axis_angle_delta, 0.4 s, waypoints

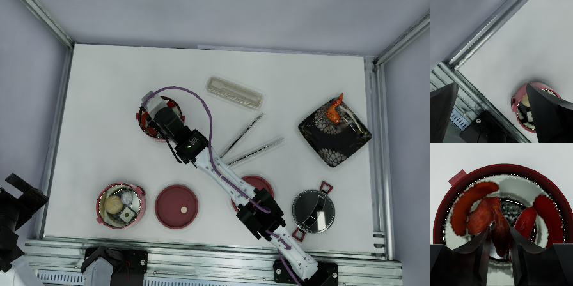R 461 198 79, 54 62 -57, 75 -66 -1, 25. L 170 488 256, 44 46 -77, 72 -69 0, 90. Camera 197 -1 1009, 21 1 -98, 6 -100 0

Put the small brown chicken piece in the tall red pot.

right position: 1.3 0.6 1.5; rotation: 0.52 -0.71 -0.48 4.4; gripper: 0.0
left position: 0.0 0.0 0.0; rotation: 0.17 0.75 -0.65 0.2; gripper: 9.0
